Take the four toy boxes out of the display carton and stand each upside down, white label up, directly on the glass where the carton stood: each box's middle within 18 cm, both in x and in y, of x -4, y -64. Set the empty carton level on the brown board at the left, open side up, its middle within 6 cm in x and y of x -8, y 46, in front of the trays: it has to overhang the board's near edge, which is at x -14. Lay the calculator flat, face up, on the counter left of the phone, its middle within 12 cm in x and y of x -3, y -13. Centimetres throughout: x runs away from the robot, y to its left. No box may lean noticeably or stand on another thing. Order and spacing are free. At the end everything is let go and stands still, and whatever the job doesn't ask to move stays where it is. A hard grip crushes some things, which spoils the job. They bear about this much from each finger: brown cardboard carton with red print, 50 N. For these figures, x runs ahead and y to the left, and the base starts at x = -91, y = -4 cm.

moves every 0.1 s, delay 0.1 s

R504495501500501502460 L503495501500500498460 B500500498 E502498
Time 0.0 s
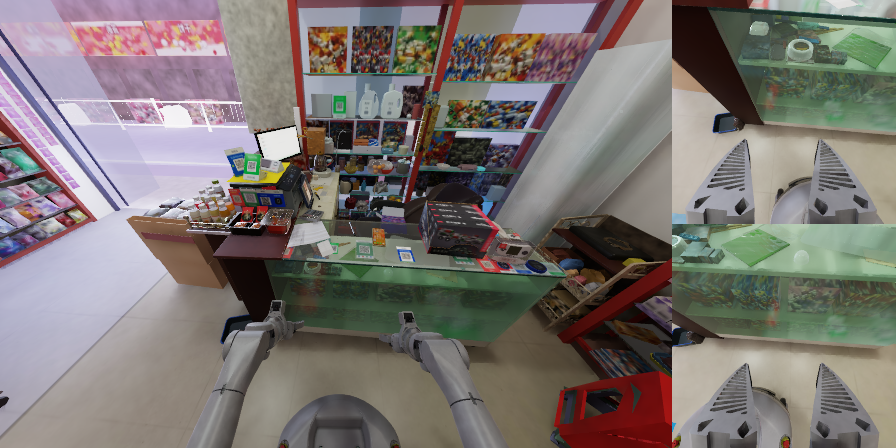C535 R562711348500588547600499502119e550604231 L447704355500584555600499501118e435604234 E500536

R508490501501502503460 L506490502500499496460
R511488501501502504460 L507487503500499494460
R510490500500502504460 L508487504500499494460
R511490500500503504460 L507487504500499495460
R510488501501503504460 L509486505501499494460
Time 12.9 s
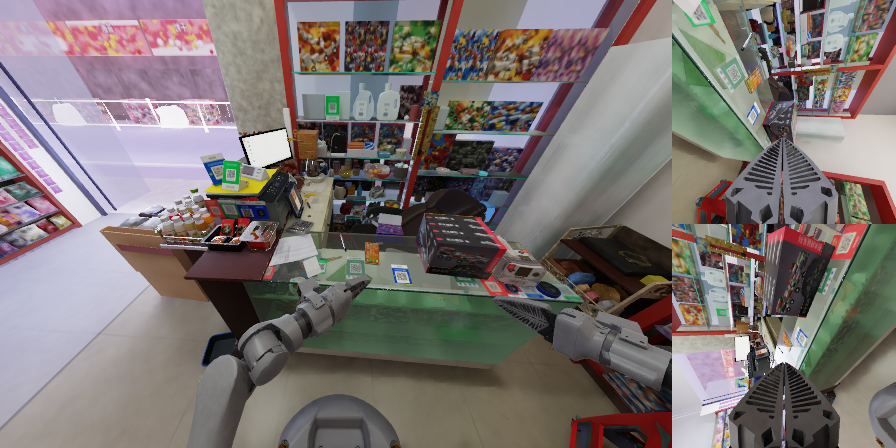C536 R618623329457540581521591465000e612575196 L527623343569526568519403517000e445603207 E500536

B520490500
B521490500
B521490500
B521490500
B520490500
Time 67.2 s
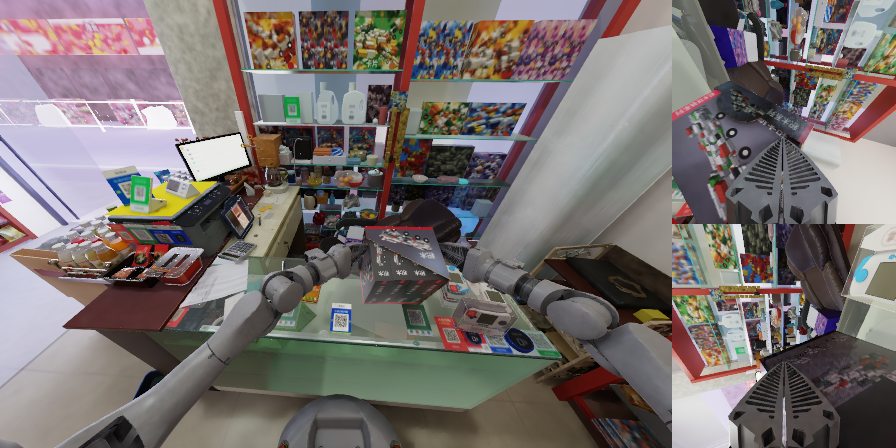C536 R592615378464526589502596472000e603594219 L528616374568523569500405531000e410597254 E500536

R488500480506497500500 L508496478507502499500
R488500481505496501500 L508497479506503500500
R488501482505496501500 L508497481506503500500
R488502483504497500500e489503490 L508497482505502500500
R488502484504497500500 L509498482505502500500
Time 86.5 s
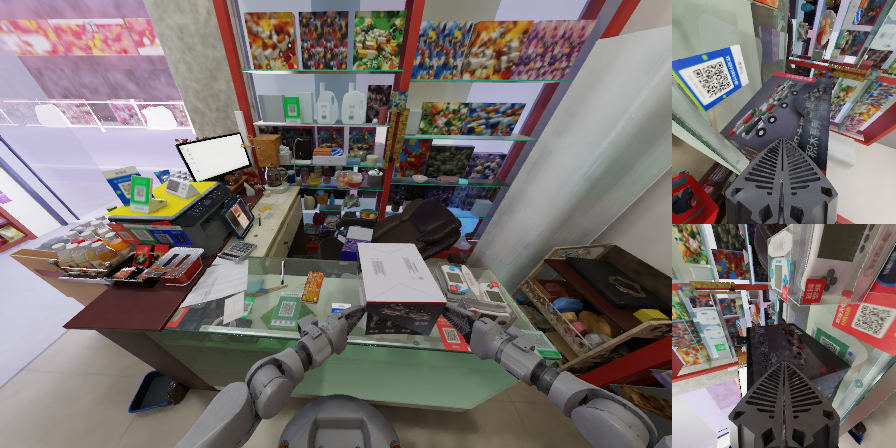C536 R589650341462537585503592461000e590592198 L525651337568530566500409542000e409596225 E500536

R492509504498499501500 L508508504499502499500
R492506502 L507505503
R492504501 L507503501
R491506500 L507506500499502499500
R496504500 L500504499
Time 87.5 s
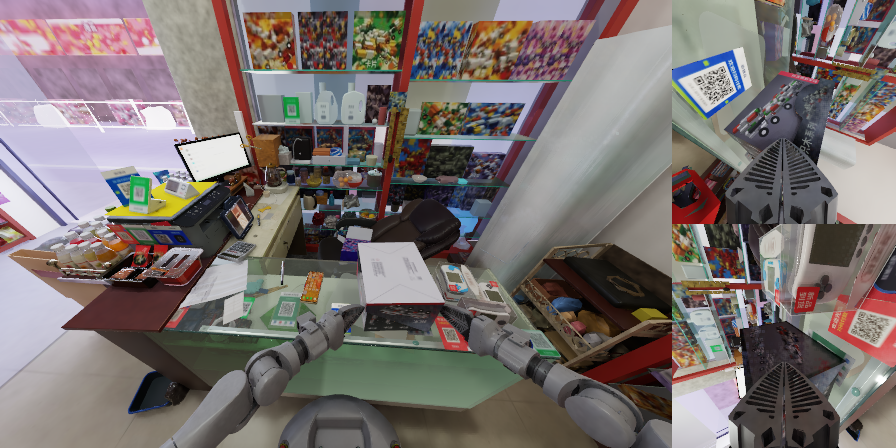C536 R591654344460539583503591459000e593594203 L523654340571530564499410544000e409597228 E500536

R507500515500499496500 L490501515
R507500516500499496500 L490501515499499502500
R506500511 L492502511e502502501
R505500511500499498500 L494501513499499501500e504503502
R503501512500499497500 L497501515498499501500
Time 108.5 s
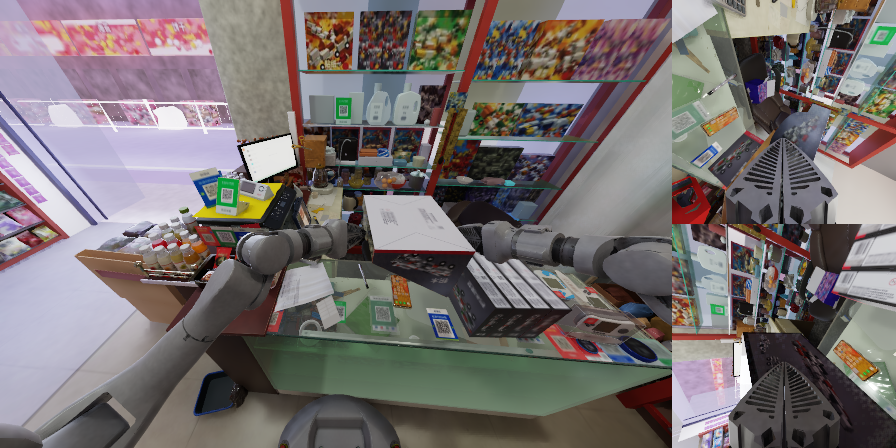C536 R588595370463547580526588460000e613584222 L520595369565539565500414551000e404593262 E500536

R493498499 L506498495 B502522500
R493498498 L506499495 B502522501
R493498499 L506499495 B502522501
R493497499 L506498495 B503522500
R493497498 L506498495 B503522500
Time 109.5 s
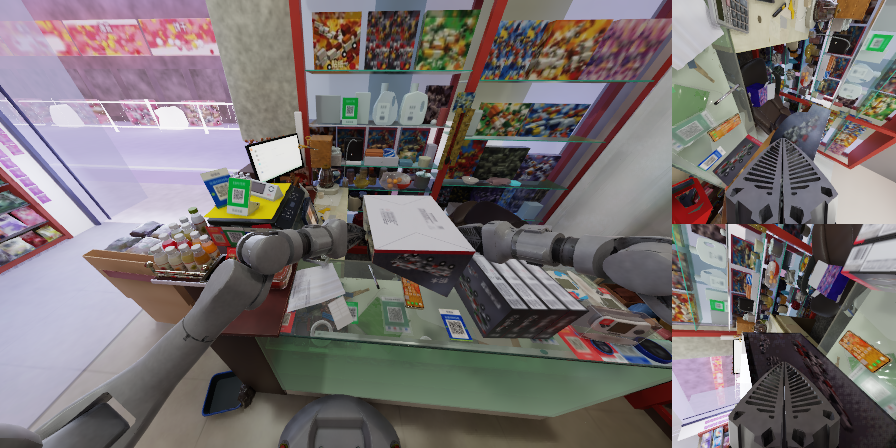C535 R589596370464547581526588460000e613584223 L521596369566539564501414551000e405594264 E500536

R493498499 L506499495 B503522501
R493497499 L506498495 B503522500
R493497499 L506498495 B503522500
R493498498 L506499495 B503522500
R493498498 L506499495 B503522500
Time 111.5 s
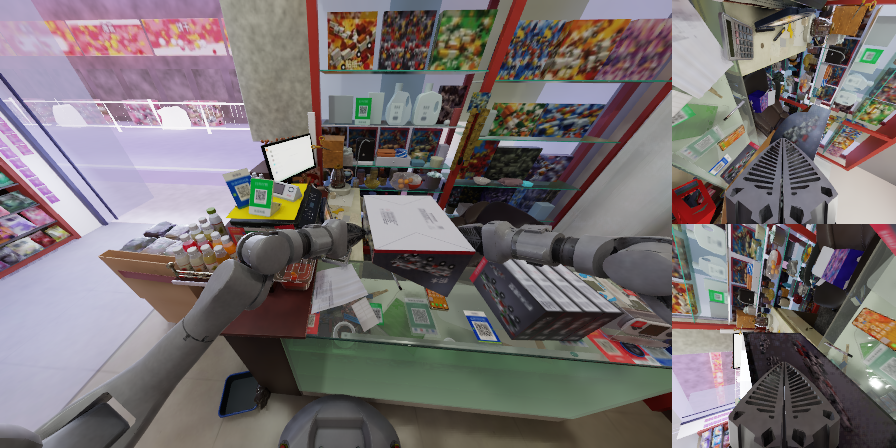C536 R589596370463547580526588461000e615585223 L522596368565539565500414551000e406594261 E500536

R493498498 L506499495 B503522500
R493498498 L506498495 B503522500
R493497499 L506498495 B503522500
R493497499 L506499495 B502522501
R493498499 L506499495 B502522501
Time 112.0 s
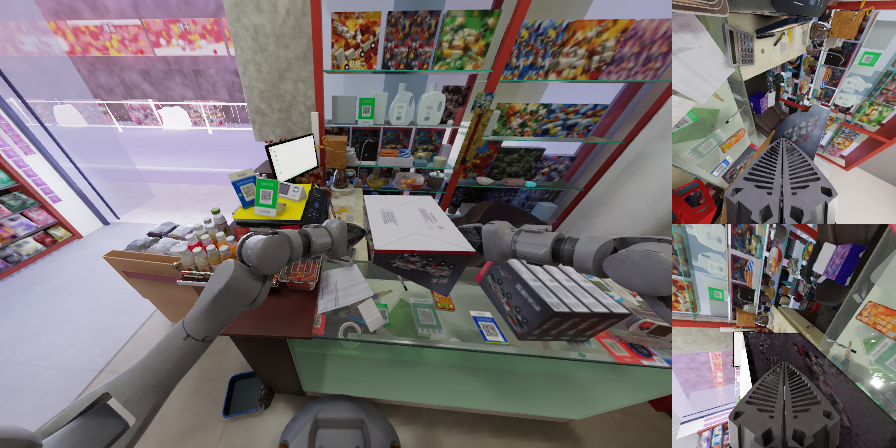C536 R593595365463547580526588460000e618583217 L525594363565539565501414551000e409592257 E500536

R493498498 L506498495 B502522500
R493497498 L506498495 B503522500
R493497499 L506499495 B503522500
R493498499 L506499495 B503522500
R493498499 L506498495 B503522501
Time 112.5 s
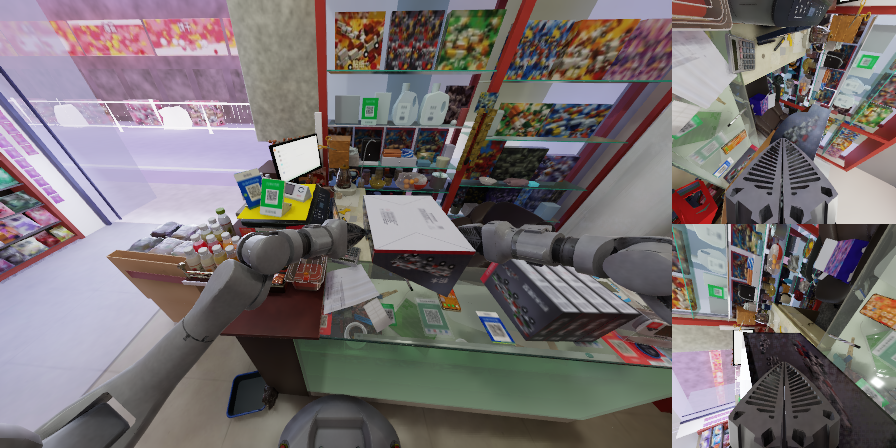C535 R590597369464547581526588460000e614585221 L523597368566539564501414551000e406595262 E500536

R493498498 L506498495 B503522500
R493498498 L506499495 B503522500
R493497499 L506499495 B503522500
R493497499 L506498495 B503522501
R493498499 L506498495 B503522501
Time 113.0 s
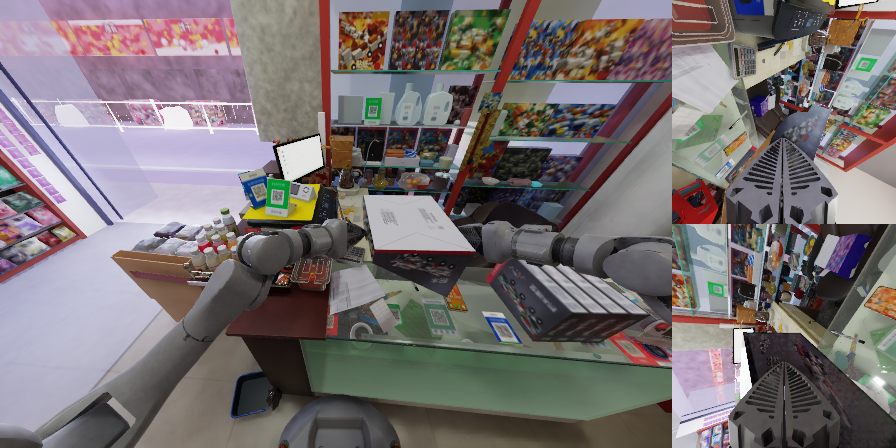C536 R592596369464547581526588460000e616584221 L525595368566539564501414551000e408593263 E500536

R493498498 L506499495 B503522500
R493497498 L506499495 B503522500
R493497499 L506498495 B503522500
R493498499 L506498495 B503522501
R493498499 L506499495 B503522500
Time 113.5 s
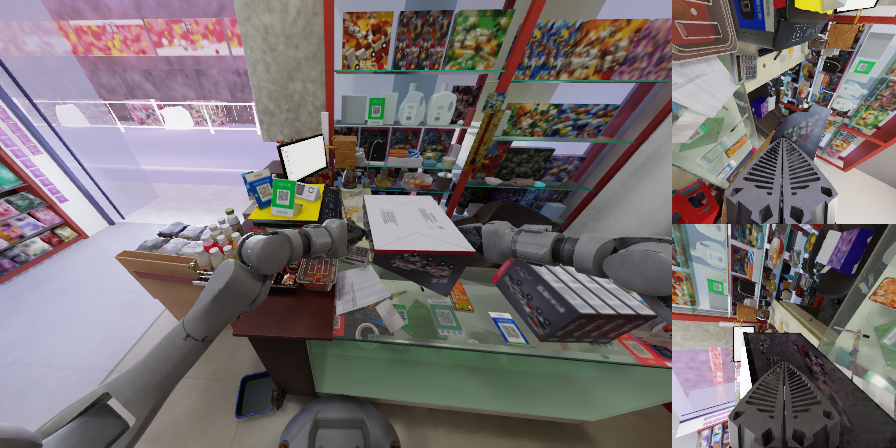C536 R590596369464547581526588460000e614584221 L522596368566539564501414551000e405594262 E500536

R493498499 L506499495 B503522500
R493498499 L506498495 B502522500
R493497498 L506498495 B502522500
R493498498 L506499495 B502522501
R493498499 L506499495 B502517501
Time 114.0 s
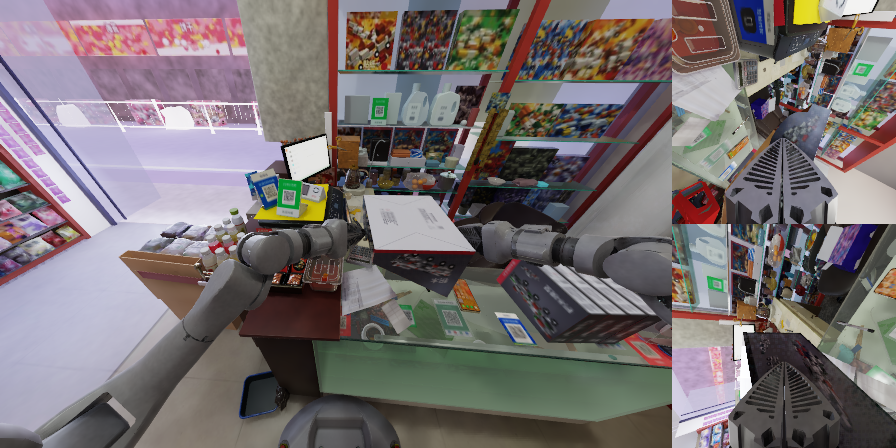C536 R591596370462547580527588461000e619584223 L524595368565539566500414551000e409593260 E500536

R493497499 L506498495 B502512500
R493497499 L506498495 B502507500
R493498498 L506499495
R493498498 L506499495
R493497499 L506498495
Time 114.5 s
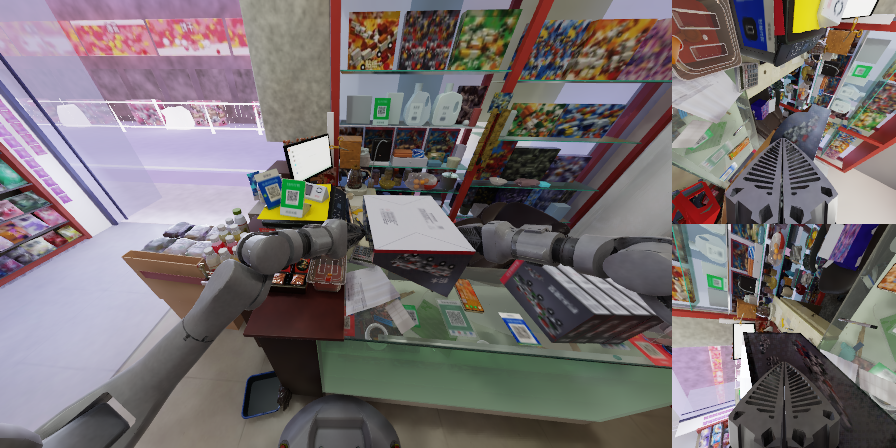C535 R591593368464547581526588460000e615581220 L523593367566539564501414551000e406590261 E500536

R493497499 L506498495
R488498495502496499500 L501499492502504500500
R482497492504493498500 L496499489503506501500
R480498490504491497500 L494501486504507501500
R480498490504490497500 L494502486504507501500e475480489
R484498492503492498500 L498504487502506500500e479482494
R482498492504492497500 L496503488502506502500
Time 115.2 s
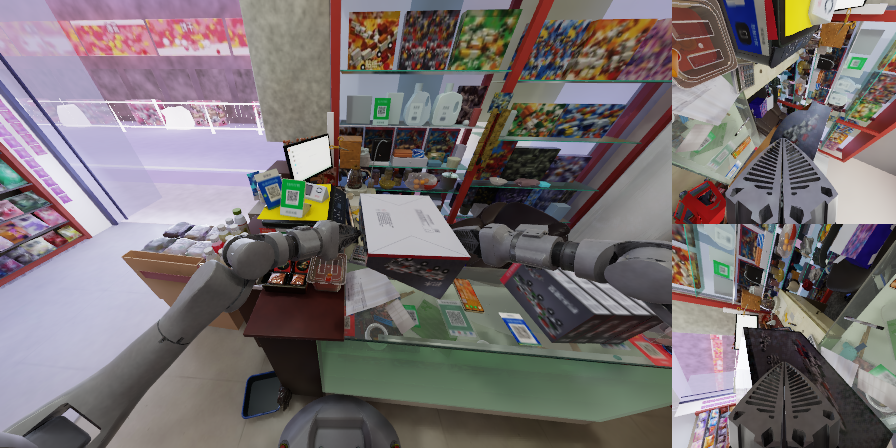C535 R586593366459545579534588467000e615581219 L518592365569536562505411546000e398585256 E500536

R481497492505491495500 L495501487504507502500
R479497490506490495500 L493501487505507502500
R481497491505491496500 L495504486503506502500
R481498491505491495500 L495503486504506502500
R480497492507490494500 L494501487505507503500
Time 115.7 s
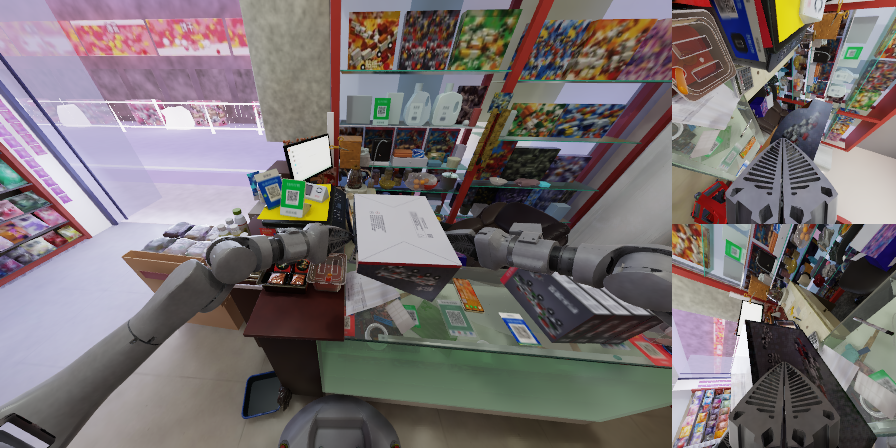C535 R580593363453543577545587479000e615582219 L513592362572534560512408538000e391578252 E500536

R479495492508489494500 L493503486505507503500
R484495493505493497500 L497502489503505502500
R484496493505493497500 L497503489504505502500
R480496493507490495500 L494500489506506502500
R478496492508489494500 L492502488507507504500
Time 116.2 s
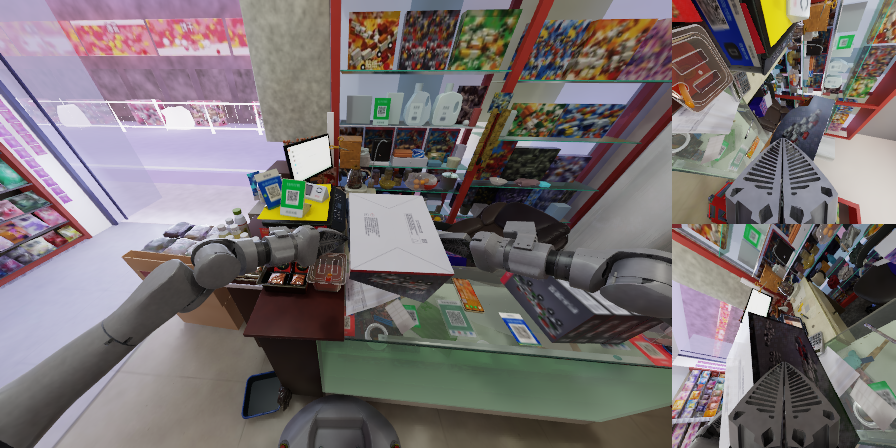C535 R574593361449541575556582493000e614583220 L507592359575532558518406528000e387572247 E500536

R478497492508489494500 L492503488507507504500
R477497491508489494500e497504505 L491502489507507504500
R478497491507489495500 L492503490507506504500
R478498491508489494500 L491503490508506505500
R478498492510488494500 L491502490509506505500
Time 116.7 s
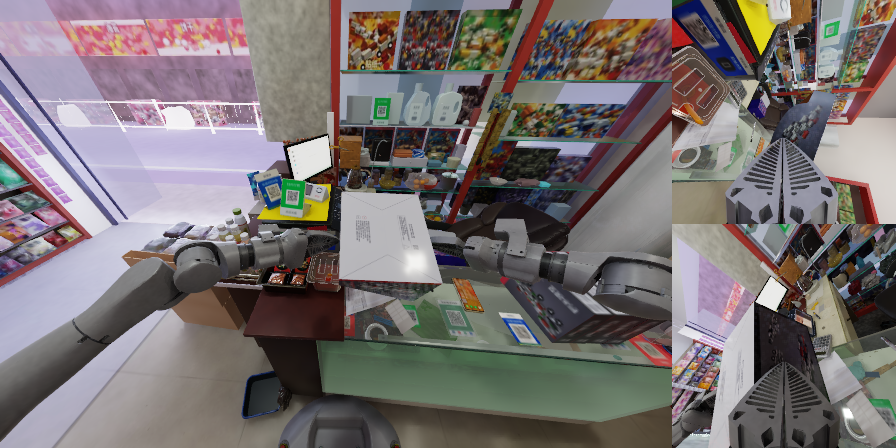C535 R567592359442539572566574514000e613585222 L501592357578530555527405513000e383566244 E500536

R480497493508490496500 L494503491507505504500
R481496493508490495500e500500502 L494503491507506504500
R479498493511488493500e502498499 L492502491510507506500
R482499493508491496500 L495502492507505504500e500500496
R483499493508491496500 L495503492507505504500e501502495
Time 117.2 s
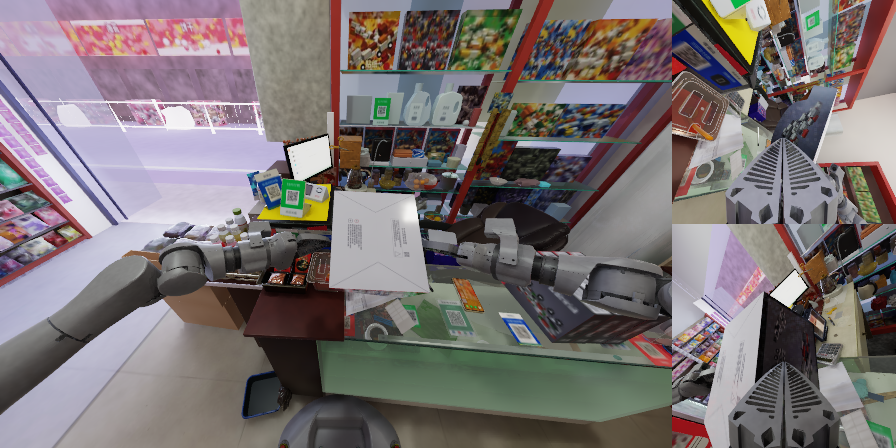C535 R561592357436535568571560536000e611586224 L495593356579528554537407495000e381563241 E500536

R480499493511488493500 L493501492511507505500
R484498494507492496500 L497501493507505504500
R485498495508492496500 L497502492507505504500
R482500494512489494500 L494501492511506506500
R480500493514488493500 L492502492513507507500
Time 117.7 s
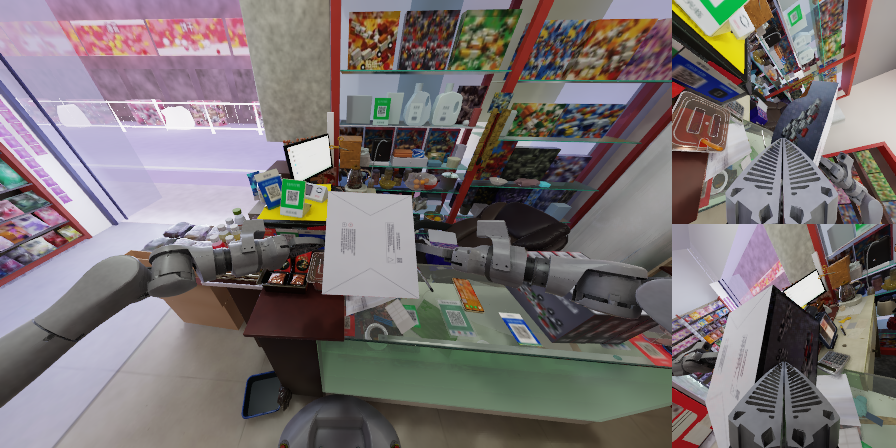C535 R555593356431532564571544554000e611586223 L490594355580527553544413477000e381563239 E500536

R480501493514488492500 L492503491513507507500
R481501493514488492500 L492503491514506507500
R482501493515488493500 L493503491514506507500
R483501494515489493500 L494502490514507507500
R483501494515490493500 L494499491514507507500
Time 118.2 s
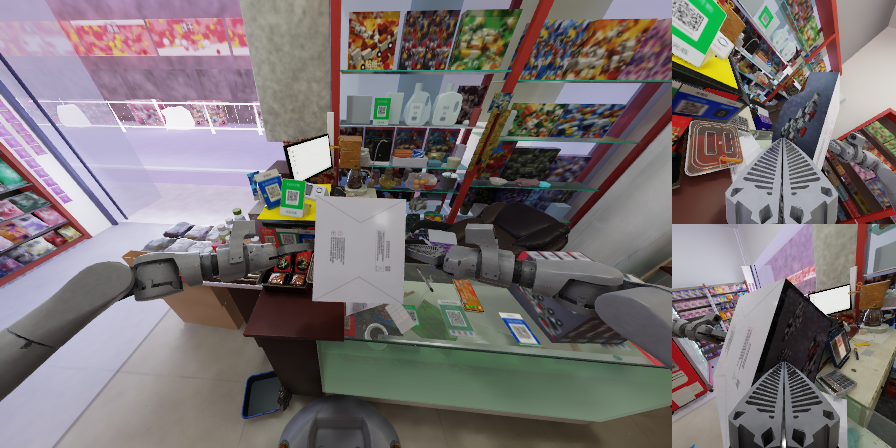C535 R548594354424528559564516575000e612585220 L483596353581525552553430451000e381562234 E500536

R483501493515490492500 L494500491514506507500
R484502493515490492500 L494500491515506507500e501502489
R484502493516491492500 L495501490516506507500
R484500494516491492500 L495500491516506508500
R484499493516491492500 L494500490515506508500
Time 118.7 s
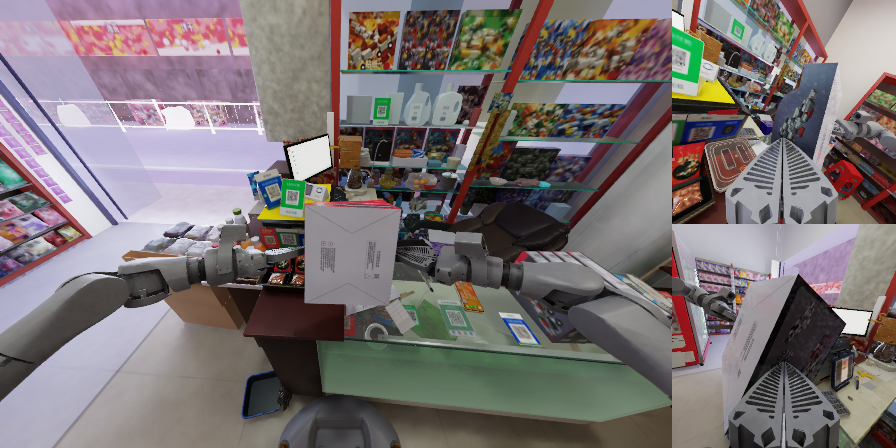C535 R541596352420526554552484584000e611586220 L476598352582524552557456430000e381562229 E500536

R485500494517492492500 L495500490516506508500
R485501493517492492500 L495501490516506508500
R485500493517492492500 L494502490516505509500
R485499493517492492500 L494502489516505509500
R486499493517492492500 L495503489516506509500
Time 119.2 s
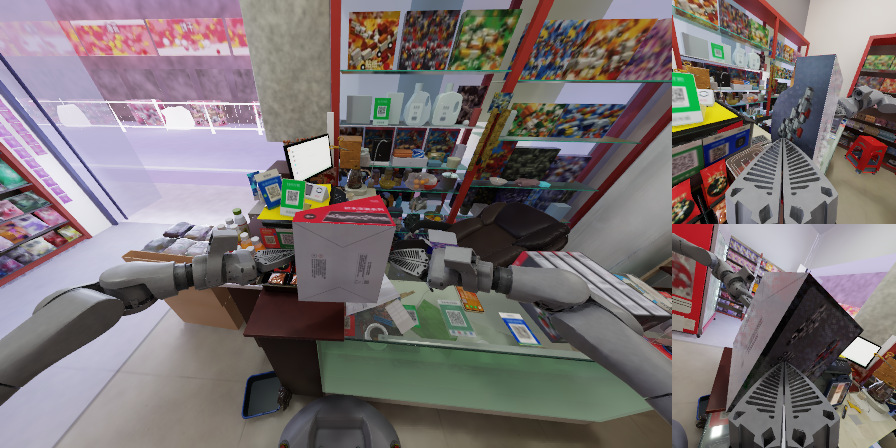C535 R535599349418525551535452580000e609587220 L470600350581524553556489418000e381561224 E500536

R486499493517492492500 L495503489516506509500
R486499493517493493500e491509504 L495502490516506510500
R486499492516493493500e490510503 L495502489516506510500
R486498492516494493500 L495503489516506510500e505508491
R486498493517494493500 L495503490516506510500
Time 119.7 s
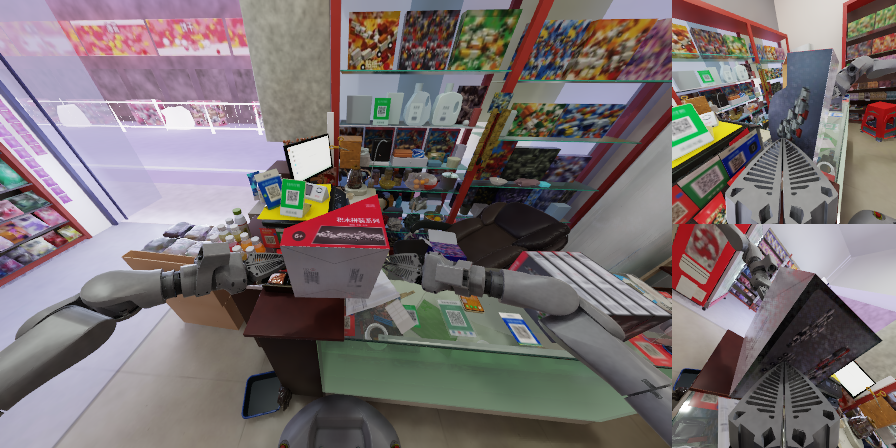C535 R530601346416525549517427566000e607590222 L464603347581525553548524416000e383562220 E500536

R485500492517493493500 L495502491516505510500
R485500491516493493500 L495502491516505510500
R485499491516494494500 L495503490516506510500
R484499490516494494500 L494503490516506511500
R483500490516494493500 L494502490516506511500
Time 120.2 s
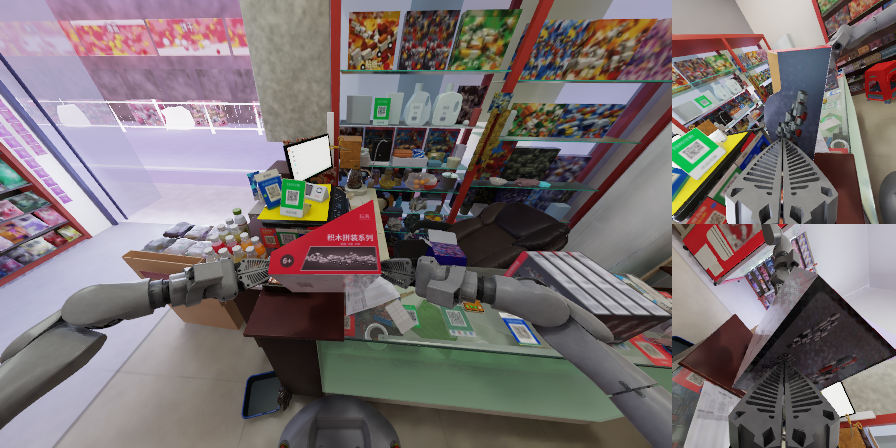C535 R525604342416524548498410543000e603593223 L459605344580527554534555423000e385565216 E500536

R484500490515495494500 L494502491516506510500
R484498489515495494500 L494502491516506510500
R488496492510496497500 L498498494511504506500
R488496492510497497500 L499498494510504506500
R487499491512496495500 L497500492512505509500
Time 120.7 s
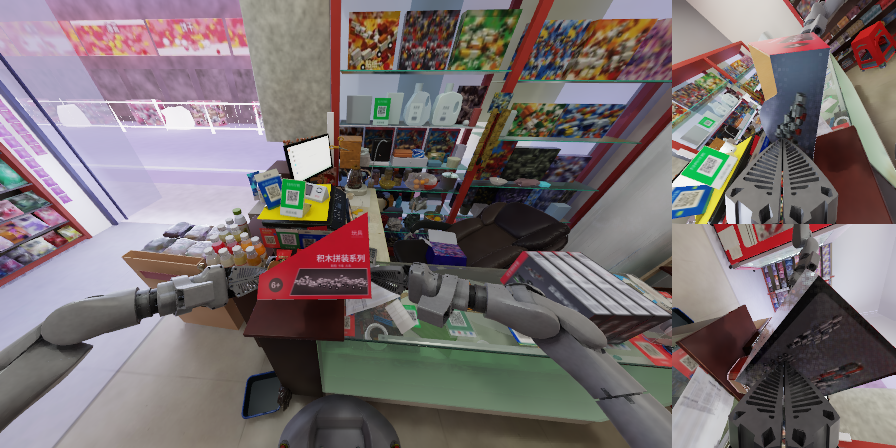C535 R520607339416525548484404522000e597597222 L453608341578528555517575436000e387568214 E500536

R487497490509496497500 L498498493510504507500
R488498490509497497500 L499499493510504506500
R487500489511497496500 L498501492512505508500
R487499489509496497500 L498499493511505507500
R487499489509496497500e494501493 L498498493511505507500
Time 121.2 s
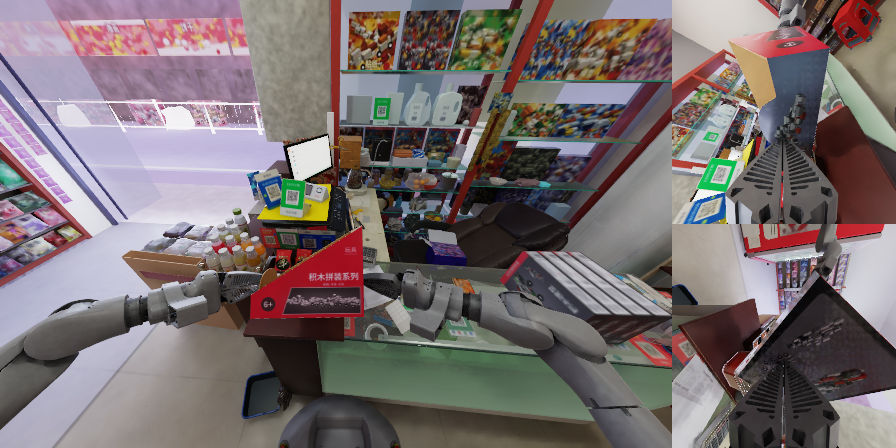C535 R516610335416526548473404504000e591600220 L449611338577531556501587450000e389571212 E500536

R486500489511496495500e495500490 L498500491512505508500
R487500488509497496500 L499500492510504507500
R488500488509497497500 L499500492510505507500
R487501488510497496500 L498500492512506508500
R487500489509497497500e503495487 L499499493511505507500
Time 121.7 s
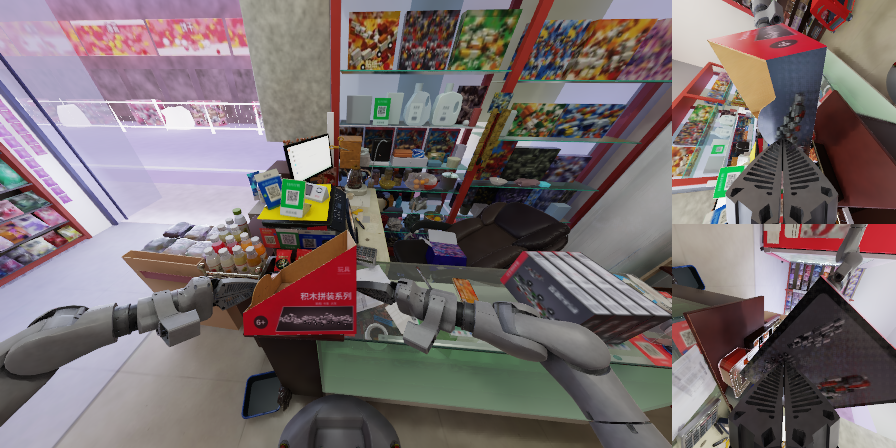C535 R511613331417526549463408487000e587600216 L446613335575534556485593466000e392575210 E500536

R487500489508497497500e509492485 L499499493510505507500
R487503487509497496500 L499500492511505508500e507508498
R488502488508497496500 L500500493511505507500e507506498
R488502490508497497500 L500501491510506508500
R487503491509497496500 L500501491510506509500
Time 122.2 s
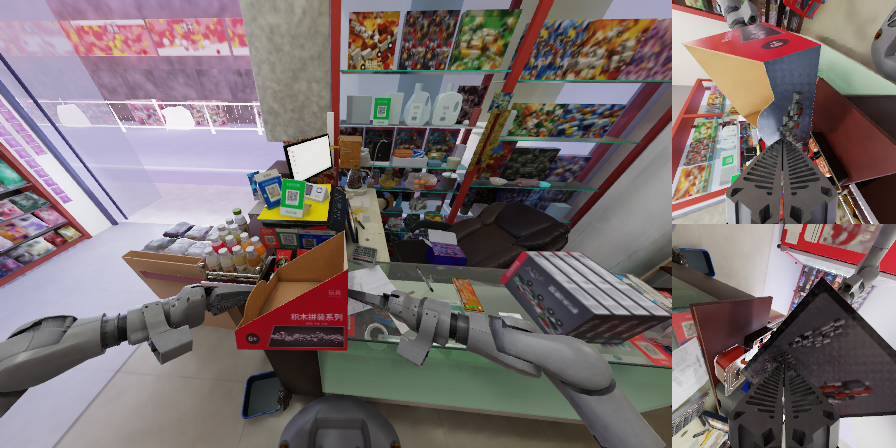C535 R507617327418527550455415471000e587598209 L442616332573535558468593483000e396579209 E500536

R488502491508498496500 L500502489509506508500
R488502491508498496500 L501503488509506508500
R488504490508497496500 L500504488509506509500
R488503490508497497500 L501503489508506508500e501493488
R488504491508498497500 L502504490508506507500e497488488
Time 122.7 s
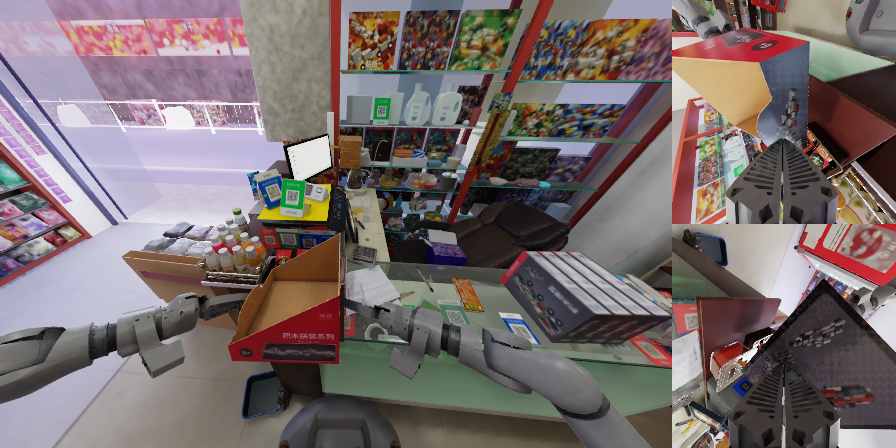C535 R503621323418528551448426458000e586595203 L438619328571539558452587501000e395574204 E500536

R487504491508498497500 L500504491509506508500
R488504491508498496500 L500504491509506508500
R488505492507498496500 L501504492508505507500e490474489
R488505493507498497500e506494494 L501507493507505507500e489473491
R488506494507498498500e506495495 L500510491506506508500
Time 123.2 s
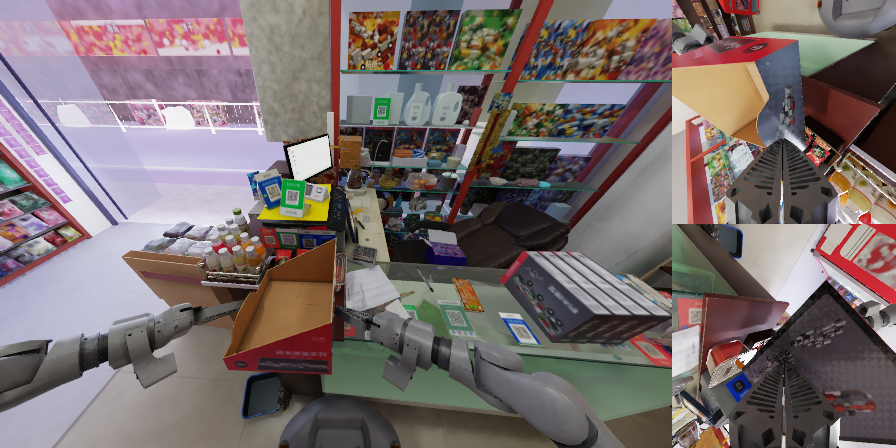C535 R499626320420529552443437447000e587592198 L434623326569542560439577517000e393567198 E500536

R490505495505498498500 L503506493505505506500
R491505496504499498500 L504505495505504505500
R490507497505499498500 L503507496505504505500
R489509497505499498500 L502508496506505505500
R489508497505499498500 L502508496506505506500
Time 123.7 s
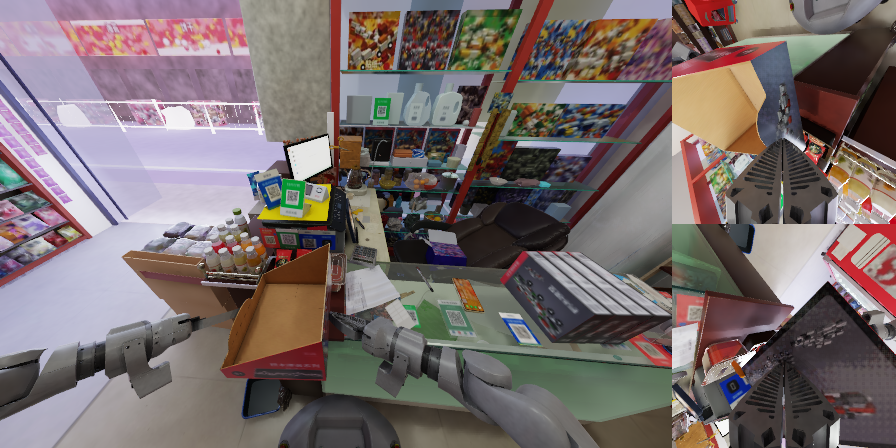C535 R495632319421529553440446441000e588591196 L431629323566546559430566527000e392562196 E500536

R492502498503499499500 L504503497503503503500
R493503499503499499500 L505503497503503502500e496491500
R491506499504499498500 L504507497505504504500e495490501
R490507499505499499500 L502510495504505505500
R491505500504499499500 L503508495504505504500
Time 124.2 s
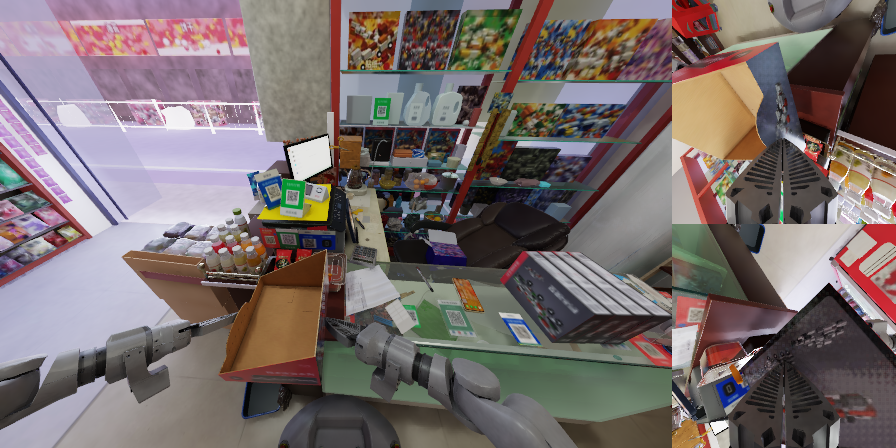C535 R492637318422530554438453437000e587591195 L428633322564548560425556535000e391559195 E500536

R491504500504499499500 L503507497504504504500
R493501500 L505503498503503501500
R494501500 L506502498502502500500e495493503
R494502501502500500500 L506504498501502501500e494491504
R494502501 L506505497501502501500
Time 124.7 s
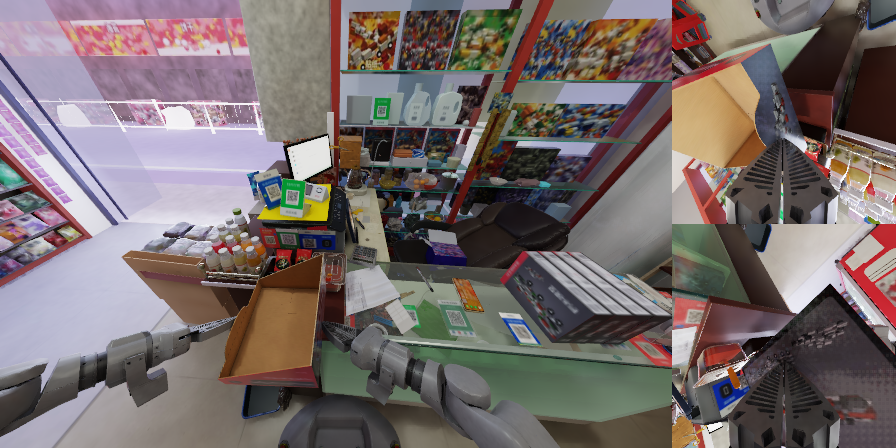C535 R490641317422531555437458434000e586591195 L427637322562550560422548540000e390557195 E500536

R494501501 L506504498501503500500
R494501500502500501500 L506504498501503500500
R494500501 L506503499501502500500
R495499501501500500500 L507501500502502500500
R495499501 L507501500e495493504
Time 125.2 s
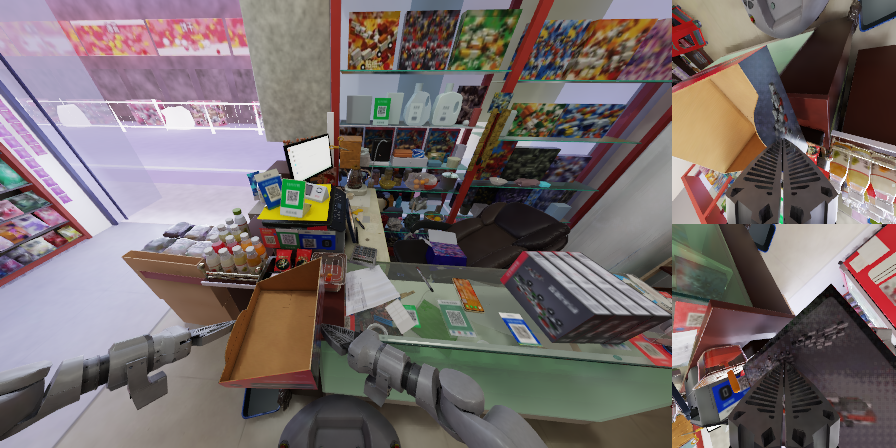C535 R489645317423531556436460434000e585591195 L426641321561552559421545542000e389556196 E500536

R494499500 L506500500501502500500e494492505
R494500499501500501500 L506501499
R495499500 L507501499501502500500
R495498500 L507501499
R495498500 L507500499
